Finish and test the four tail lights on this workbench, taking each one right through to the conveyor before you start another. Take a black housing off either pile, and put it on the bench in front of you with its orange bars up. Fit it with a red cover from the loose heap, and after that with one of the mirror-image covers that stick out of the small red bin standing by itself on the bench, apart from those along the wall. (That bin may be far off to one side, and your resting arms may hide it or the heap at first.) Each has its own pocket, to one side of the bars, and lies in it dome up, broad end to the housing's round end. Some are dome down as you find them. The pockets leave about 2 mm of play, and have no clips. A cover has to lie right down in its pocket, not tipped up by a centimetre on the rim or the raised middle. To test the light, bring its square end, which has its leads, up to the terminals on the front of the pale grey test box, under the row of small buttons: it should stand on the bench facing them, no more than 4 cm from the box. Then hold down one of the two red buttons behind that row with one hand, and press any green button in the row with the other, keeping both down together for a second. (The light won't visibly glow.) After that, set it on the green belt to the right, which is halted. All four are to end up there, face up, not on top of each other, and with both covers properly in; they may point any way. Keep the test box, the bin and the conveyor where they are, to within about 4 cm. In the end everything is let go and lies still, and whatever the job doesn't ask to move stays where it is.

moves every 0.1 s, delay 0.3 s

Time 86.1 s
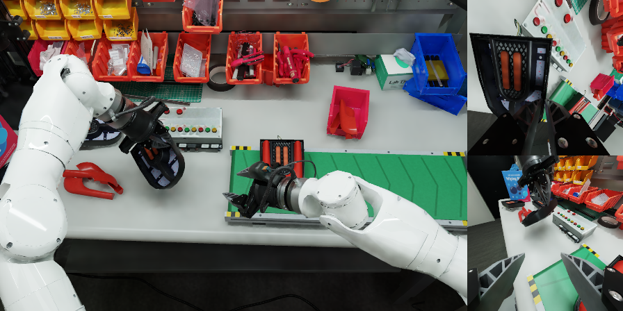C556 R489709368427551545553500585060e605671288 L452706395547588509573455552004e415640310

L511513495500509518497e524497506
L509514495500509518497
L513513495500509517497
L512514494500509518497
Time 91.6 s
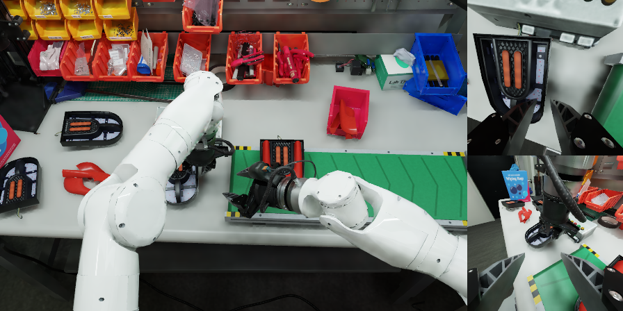C556 R489709368427551545553500585060e605671288 L465731389486599499598514516022e448644318

L470488496500486494500
L464496494499485494500
L464499494500485494500
L465499494500485494500
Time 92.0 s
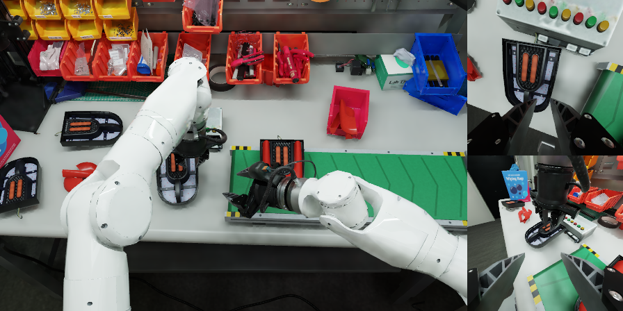C556 R489709368427551545553500585060e605671288 L461722388491600499596509526022e443638316

L464499494499485494500
L465500494499485493500
L464500494500484493500
L465500494500484494500
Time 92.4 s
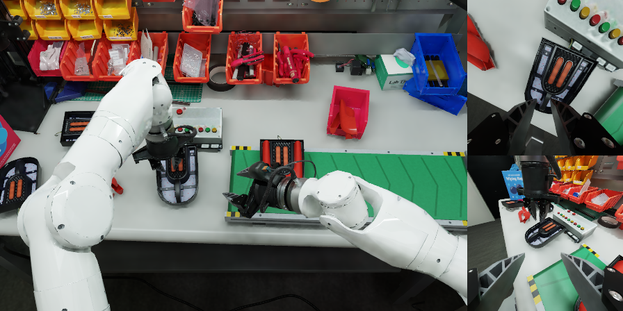C556 R489709368427551545553500585060e605671288 L447721386500600497589501546022e429635313

L465499494500485494500
L465500494500485493500
L464500494500484493500
L464500494499484494500e480500488
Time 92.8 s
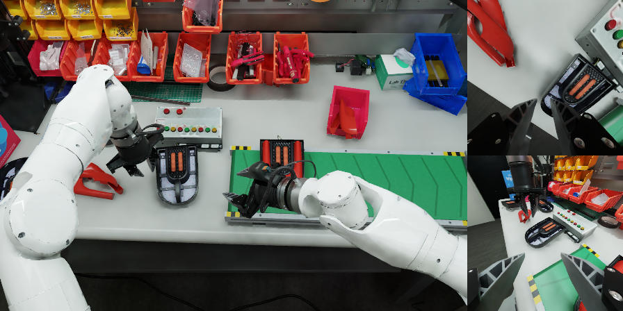C556 R489709368427551545553500585060e605671288 L434721384510599499576493564022e418634309

L465500494499485494500e482501489
L462499495500485494500
L462499495500484493500
L463499495500484494500
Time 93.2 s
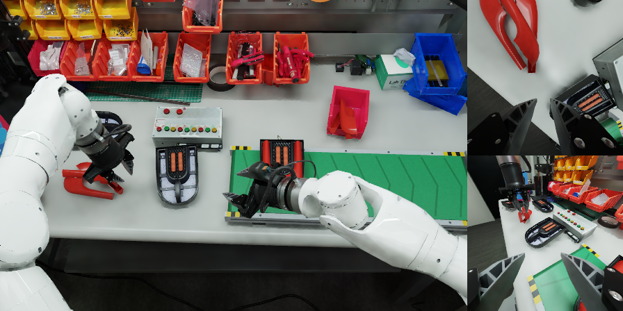C556 R489709368427551545553500585060e605671288 L421721381520598501560487579022e408634304

L465500495500485494500
L477500497500491496500
L480501497500492497500
L482502497500492497500
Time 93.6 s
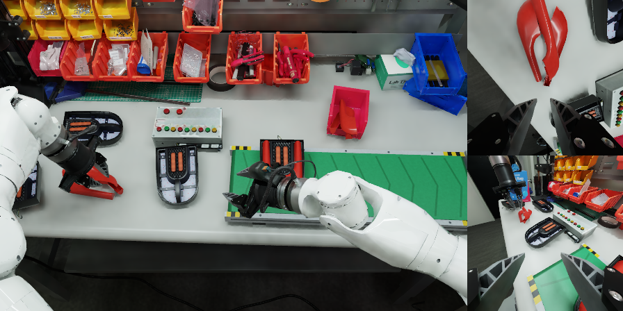C556 R489709368427551545553500585060e605671288 L407720379528596507541482590022e400636299

L479502496500491497500e495502496
L484501497500493497500e498501498
L487501498499496499500
L493504499499497499500
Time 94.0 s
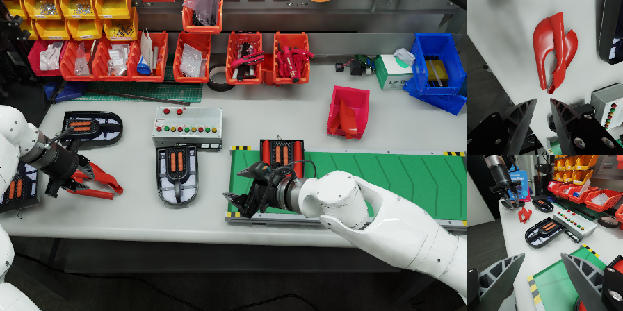C556 R489709368427551545553500585060e605671288 L400721378532594511529480594022e396638297

L495508499
L496509499500497499500
L495509499500497499500
L495509498499497499500
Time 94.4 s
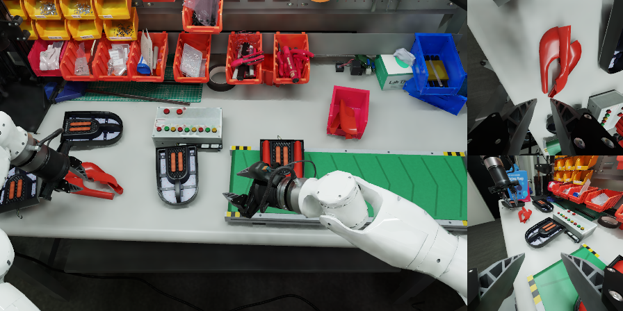C556 R489709368427551545553500585060e605671288 L396721378534593512523479595022e396639296

L496508499
L497505499
L498503500
L498502499
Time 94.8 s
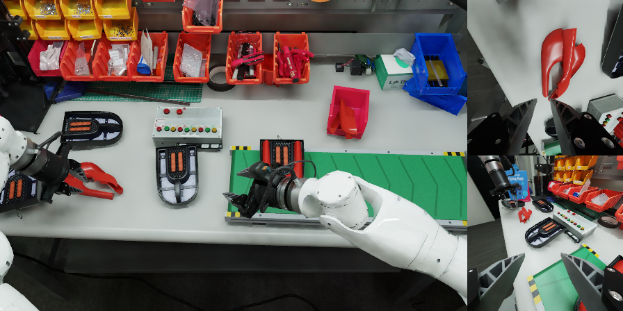C556 R489709368427551545553500585060e605671288 L395724378534593513520479596022e395640296

L499501499
hold
hold
L496508503502499504513
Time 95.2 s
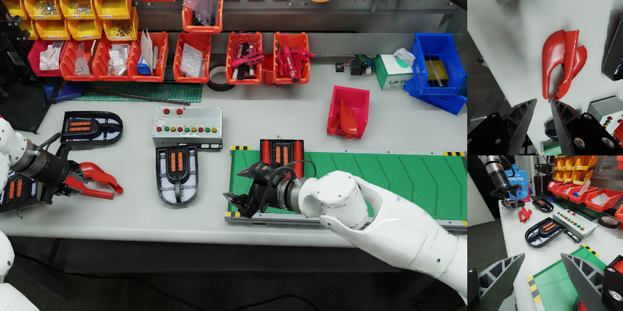C556 R489709368427551545553500585060e605671288 L394725378534593513519479596022e395640296

L492516507503499508513
L492518507503500509508
L493517508503500509500
L497511504501500506500
L501510501
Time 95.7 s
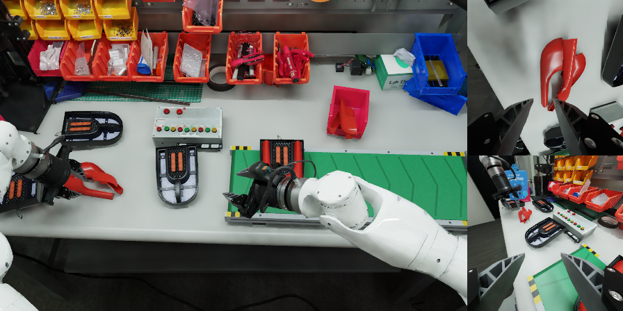C556 R489709368427551545553500585060e605671288 L392729380528595517519477595034e395639296

L502511502
L502514501
L502511501
L501509501
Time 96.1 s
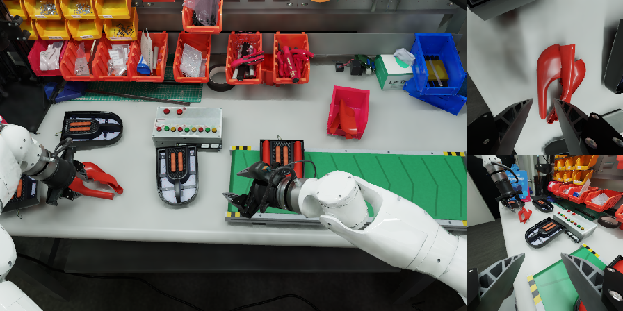C556 R489709368427551545553500585060e605671288 L391733382521596519521477595034e396639297

L502508502
L502508502
L502507502
L500505501
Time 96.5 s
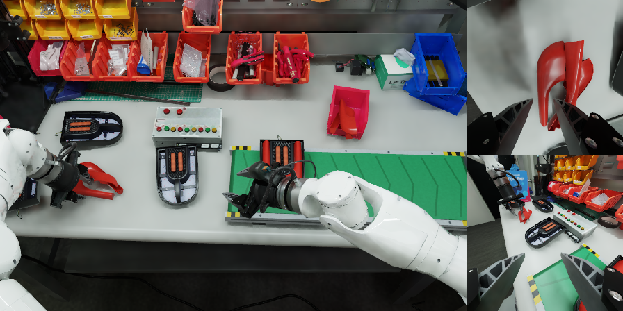C556 R489709368427551545553500585060e605671288 L392738382521596518521477595034e397640298

L500503501
hold
hold
hold
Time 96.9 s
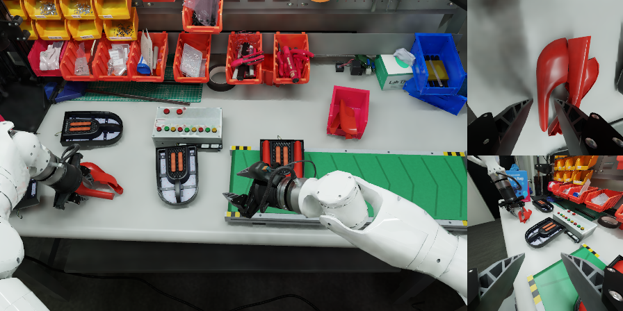C556 R489709368427551545553500585060e605671288 L392740383521596518521477595034e397641299

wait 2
L500500501500500500473
L500500500500500500473
L500500500500500500484
L500500499500500500489
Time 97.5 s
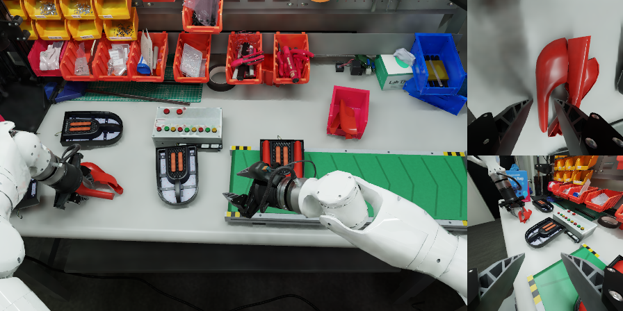C556 R489709368427551545553500585060e605671288 L392740383521596518521477595029e397641299

L500500499500500500489
L500500500500500500489
hold
hold
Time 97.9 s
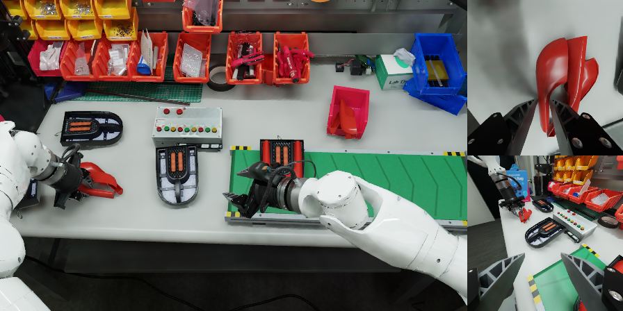C556 R489709368427551545553500585060e605671288 L392740383521596518521477595019e397641299

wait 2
L499491499
L499483498
L501471500500498499490
L503466500500497499490
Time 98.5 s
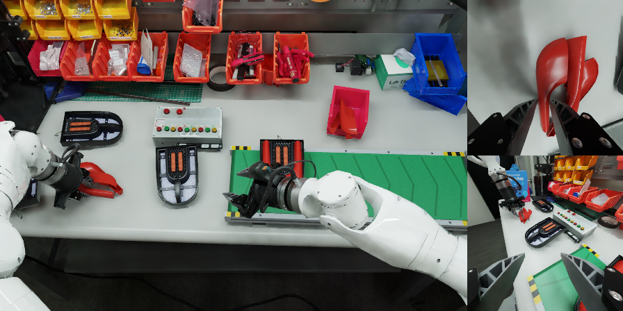C556 R489709368427551545553500585060e605671288 L392740383521596518521477595019e397641299

L513471503501490498490
L524479504501484497490
L530489502499482497490
L531493503499482497490
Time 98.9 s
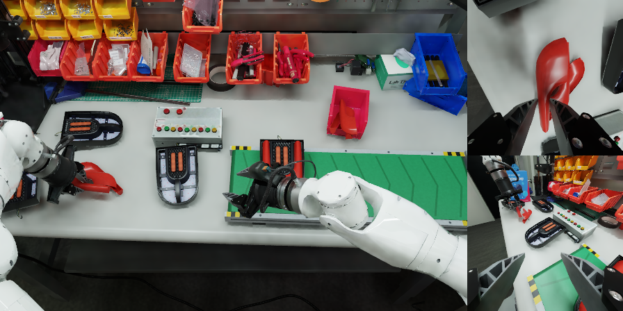C556 R489709368427551545553500585060e605671288 L393730382520596519516478596019e397637296

L532496503499482497490
L531496503499482497490
L531496503499482498490
L532495504499483498490
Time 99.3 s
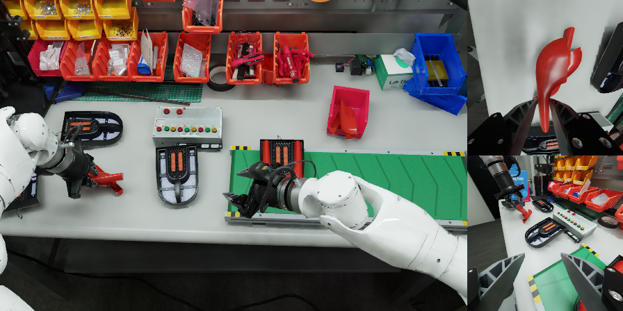C556 R489709368427551545553500585060e605671288 L403726384519595524488478597019e398631293

L532496503499483497490
L532496504500482497490
L532496503500482497490
L533495503499483497490
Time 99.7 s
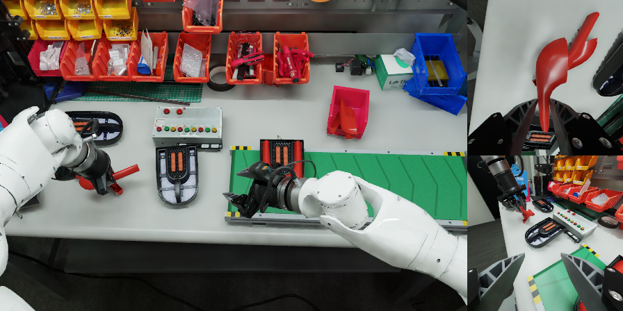C556 R489709368427551545553500585060e605671288 L414724386515595527460481590019e401627292

L532496504499483498490
L532497504499482498490
L532498502499482497490
L532498503499483497490
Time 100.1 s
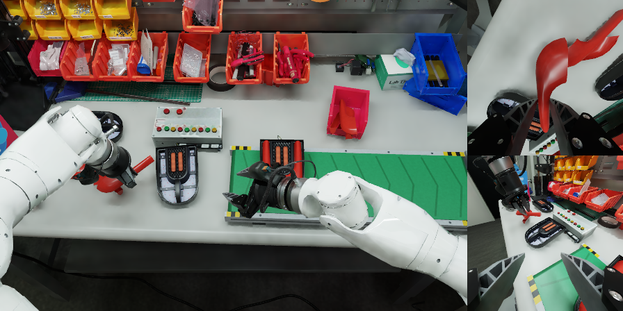C556 R489709368427551545553500585060e605671288 L425723388511595530436483575019e403625293

L532498503499483497490
L532498503499483498490e531487510
L531498502499483498490e539482509
L525496505500482500490
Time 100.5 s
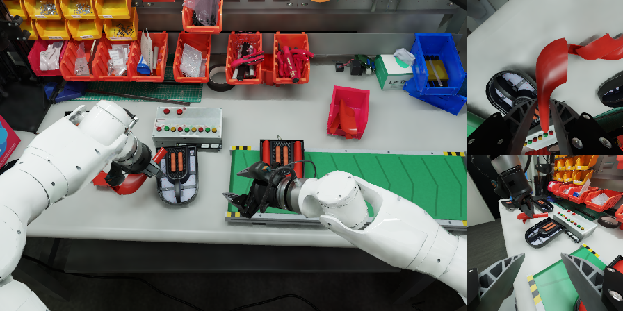C556 R489709368427551545553500585060e605671288 L437722390506595531417488554019e408624296

L523495506500481500490
L526495506500482499490
L515496505500490500490
L512498505500491500490
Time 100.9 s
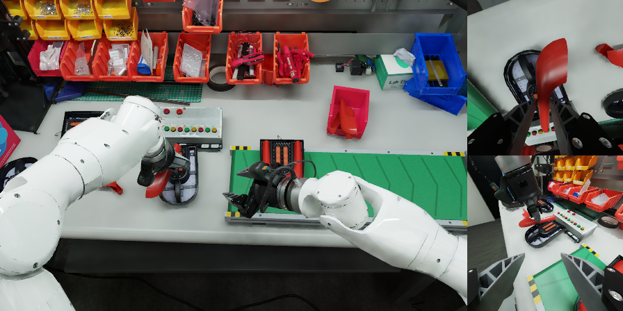C556 R489709368427551545553500585060e605671288 L449721391502595530405492529019e420620300

L514500504500488499490
L517501503500489499490
L509501502500494500490
L504505502500497500490
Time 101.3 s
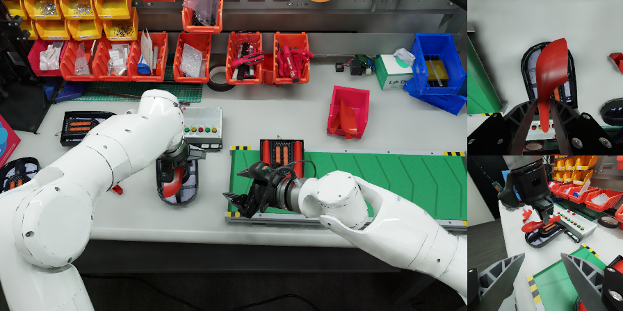C556 R489709368427551545553500585060e605671288 L457720393498596529401495511019e430618302

L503508501
L503509501500498500490
L503508501
L503507500500498500490
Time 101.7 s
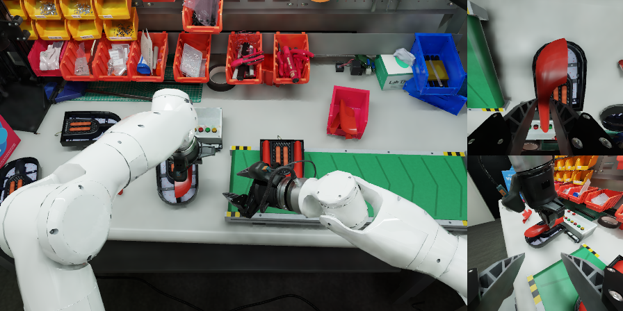C556 R489709368427551545553500585060e605671288 L460721393496596529400495502019e436619304

L503507500
L503507500500498500490
L502505500
hold
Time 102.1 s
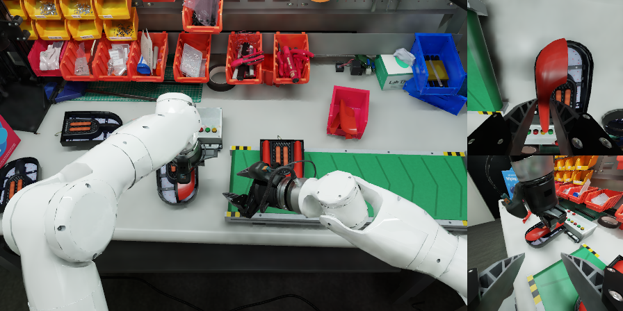C556 R489709368427551545553500585060e605671288 L462724394496596529400496500019e437620305

hold
hold
hold
hold
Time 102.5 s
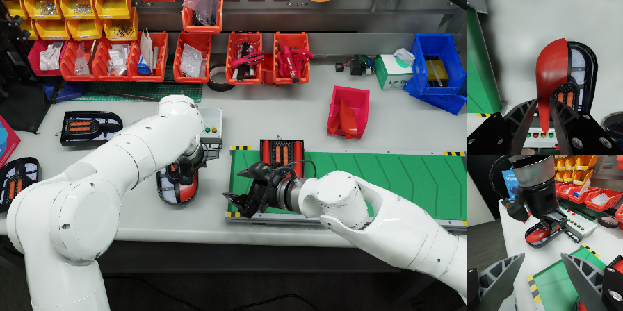C556 R489709368427551545553500585060e605671288 L462726394495596529400496498019e438621306

L498502503500500503490
L497503505501500505490
L498503503501500504490
L499504501
L500506500
L500508499
L500506499
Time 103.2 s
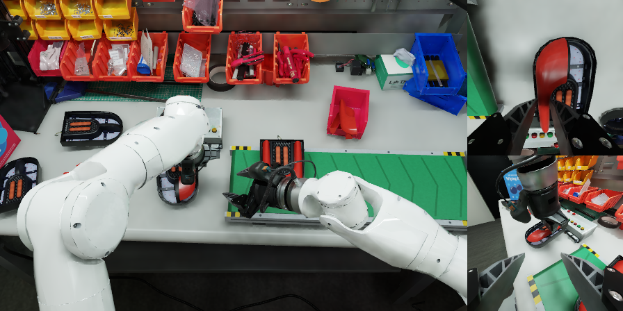C556 R489709368427551545553500585060e605671288 L461727395491595530400491498019e440621306

L500503499
hold
hold
hold
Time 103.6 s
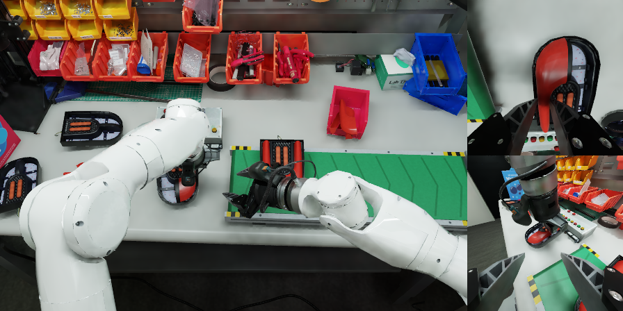C556 R489709368427551545553500585060e605671288 L461729395490595530400491497019e440622307

R507500505499503500515 L500500499499500500527
R515499510498506500515 L500500499499500500527
R524498517498510499509 L500492499500500500520
R530497521497513498500 L500483498
R531496521497513498500 L499473497499497497500
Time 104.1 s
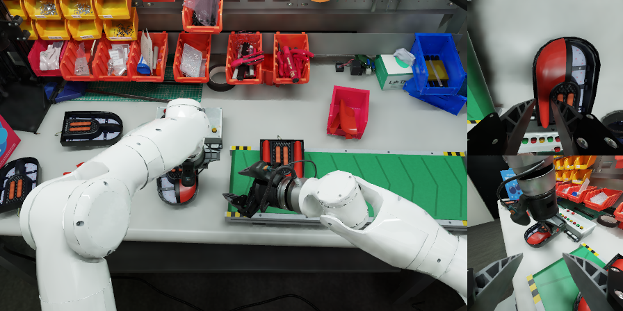C556 R490710369428552546555501584070e605671287 L461729395490595529400491498033e440622307

R531495521498513499500 L498469496498494495500
R531496521497513499500 L493476497497489492500
R531496521497513499500 L490486497496486490500
R531495522498513499500 L485494497495484490500
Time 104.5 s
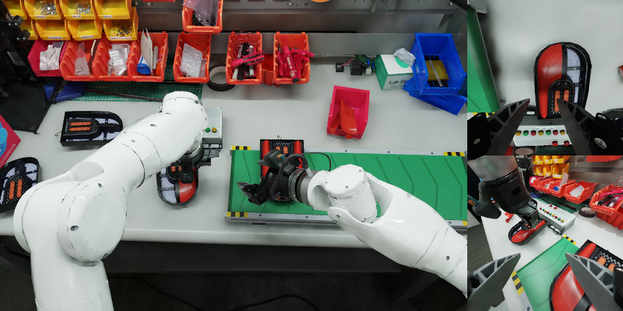C556 R501709377438556555568504573075e606670286 L461723393492596527400493495044e439620305

R531496521497513498500 L487496498495484489500e477507502
R531496521497513498500 L487498497495485489500e475509502
R529494521498513499500 L490499497495485488500
R529496521497513499500 L490498497495485489500
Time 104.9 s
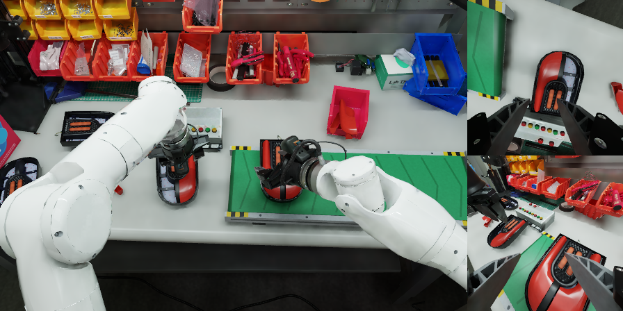C556 R513708385450560563581505559075e606669285 L457717391500598521403505475044e435619304

R530496521497513499500 L487498497495485490500
R529495521497513499500 L487498497495484490500
R529495520497513498500 L487498497494484489500e476510499
R529495520497512498500 L487499496494485489500e474511498
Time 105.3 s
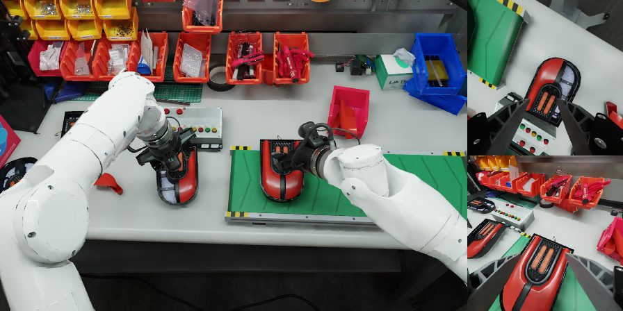C556 R525708393464564568590506543075e605668287 L454717390512598515413518454044e426622304

R529495520497512499500 L490498497495485488500
R530495521497513499500 L491498497495485488500
R529496521497513499500 L489498497495484489500
R529496520497513499500 L487499496495484489500
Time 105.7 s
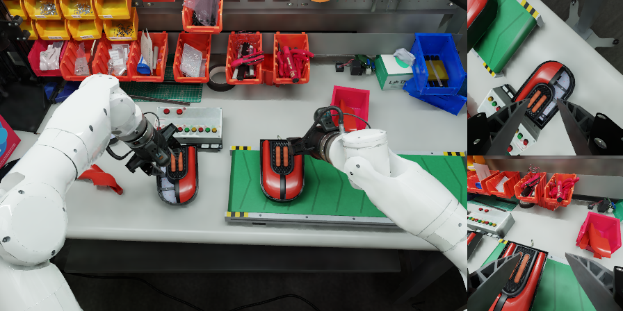C556 R537707401478568570597505525075e603667291 L449717388524596511429525435044e418625303

R529497520497513498500 L488499495495485489500
R529497520497513498500 L488498495494485489500
R529497520497512499500 L489497496494485489500
R530497520497513499500 L488498497495485489500
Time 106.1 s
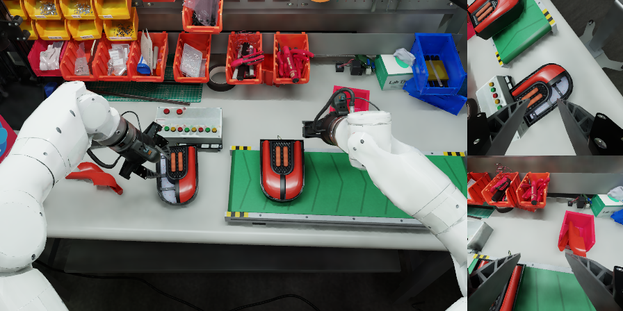C556 R549706409492572569600504507075e599666296 L445716386537592511450530419044e411627301

R530497520497513499500e484488516 L487499496495485489500
R527497519497512499500e482487516 L488498495494485489500
R528496518497512498500 L489497495495485489500
R516497511498507499500 L493498497497491494500e485507490
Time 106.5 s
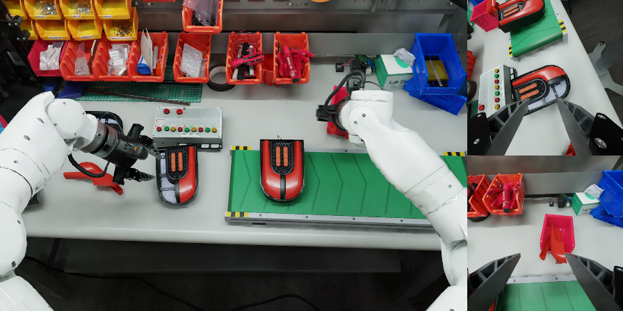C556 R561705417506575566599502489075e594664302 L440715385549586514474530408044e403630297

R505499504 L493498497497491493500e485508490
L495496498496488490500
L489498496495485489500
L489497496495484489500
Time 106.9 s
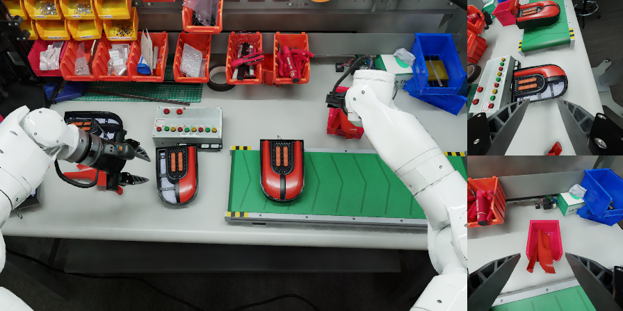C556 R569704422515577562597500476075e588660307 L436715383556581518494525403044e397633293

L489497496495484488500
Re500493499 L490497496495485489500
Re500492499 L494498497497492493500
R502498500 L495497497498493494500
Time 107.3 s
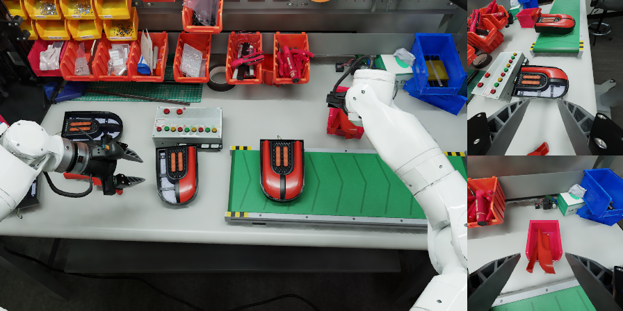C556 R569704422515577562597500476075e588660307 L432714382563574525518518403044e391635288

L495497498497491493500
L493498497497490493500
L497497499499495496500e491508490
L497497499499495495500e491509490
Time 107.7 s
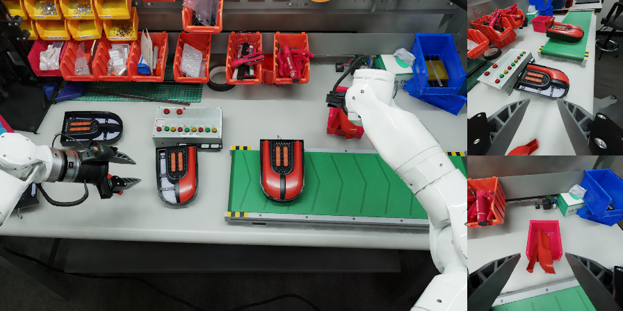C556 R569704422515577562597500476075e588658306 L429714381566568531533510406044e386638282

L497496499498492493500
L494498497497491493500
L497497498498495496500
Re500495499 L499497500
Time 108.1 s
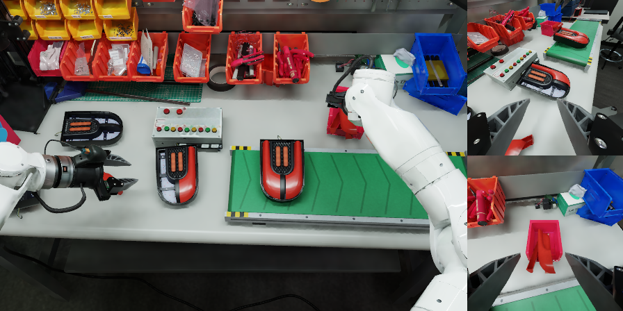C556 R569704422515577562597500476075e588658306 L427714380568564536544504410044e383641278

Re500495499 L501497501
L501498501
L501498501
L501498501
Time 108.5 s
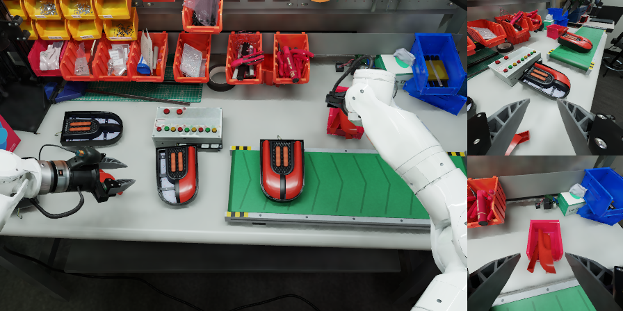C556 R569704422515577562597500476075e588658306 L426713380568562538549500413044e381642275

hold
hold
hold
hold
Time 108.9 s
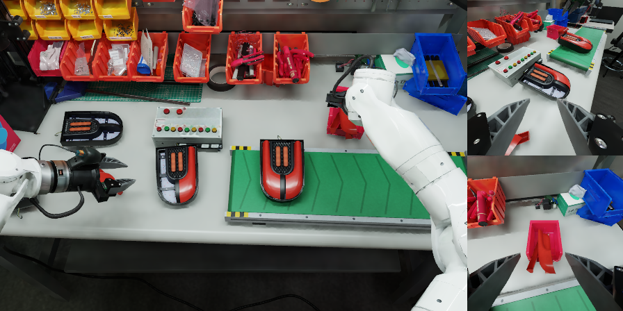C556 R569704422515577562597500476075e588657306 L426713380568562538549500413044e381642275

hold
R499508503498498497485
R498516506496496494485
R496524508494494492491
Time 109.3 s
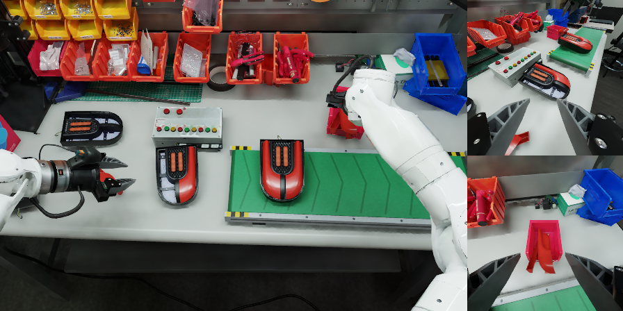C556 R569704422515577562597500476075e588657307 L426713380568562538549500413044e381642275

R496525508493493493500
R496522507494494494500
R498514505496497496500
R499512504498499498500e491495505
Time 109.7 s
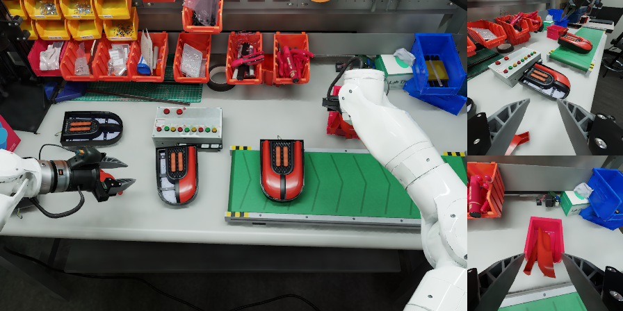C556 R568710425517579559598491483061e584657309 L426713380568562538549500413044e381642275

R501511505499499498500e493494504
R504508505
R502506505
R501507504
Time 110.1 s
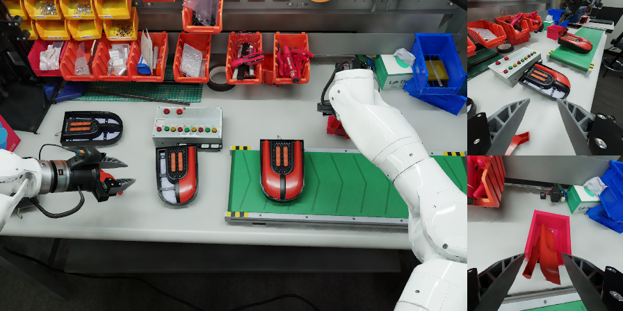C556 R567716427518581556598486488060e579658313 L426713380568562538549500413044e381642275

R501509503
R501508503499499499500e493496504
R500506503e493494503
R502501502
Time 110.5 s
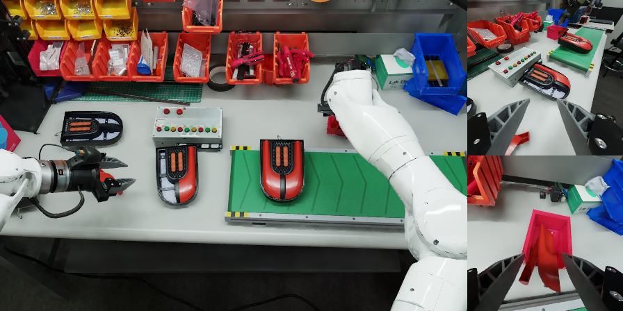C556 R568718429519580556598485489060e577657314 L426713380568562539549500413044e381642275

hold
hold
hold
R502507507498500499470
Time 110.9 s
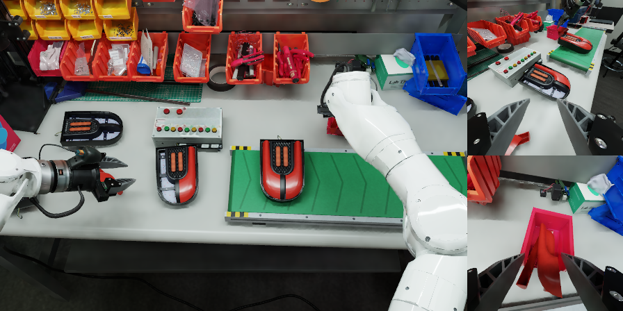C556 R568720429519581556598484489060e575656314 L426713380568562539549500413044e381642275

R504513512497500499470
R504513508498501499482
R505513506
R504512506
